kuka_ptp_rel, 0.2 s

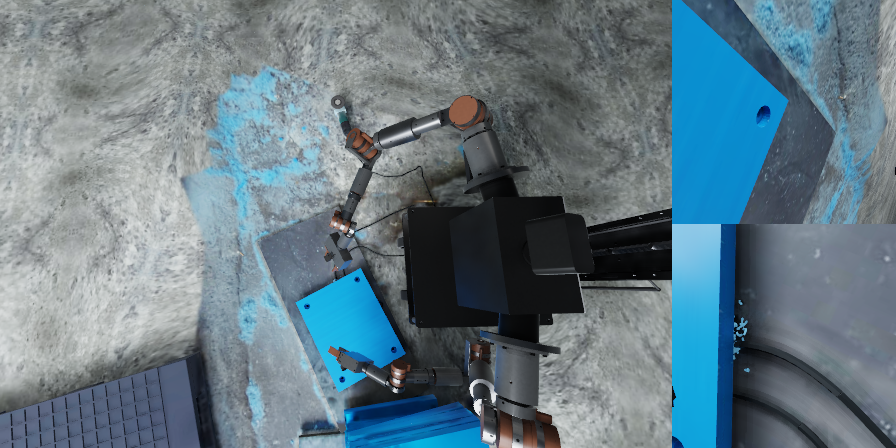R joints -45 78 20 -70 38 52 46, 458 -37 174, 31 39 -87, 42 -87 -24, 72. L joints -67 -106 88 -119 -11 43 -62, 443 341 218, 77 -32 -56, 52 -22 83, 67. Camera 444 62 1497, -1 -21 -98, -100 3 0

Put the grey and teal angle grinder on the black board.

R: PTP_REL {A1 -0.51, A2 -1.56, A3 -0.13, A4 -2.14, A5 -1.16, A6 0.48, A7 2.47}
R: GRIP(72.0)
L: GRIP(65.6)
